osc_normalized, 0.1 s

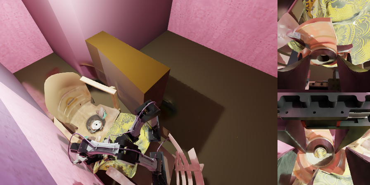R 367 49 309, 92 28 -26, 29 -96 -2, 87. L 379 55 311, -1 2 -100, 29 -96 -2, 49. Camera 136 265 1327, -3 -58 -82, -100 5 0

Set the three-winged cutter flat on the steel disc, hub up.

[0.001, 0.004, 0.001, 0.000, 0.000, 0.000, -1.00, 0.000, 0.000, 0.000, 0.000, 0.000, 0.000, 0.54]
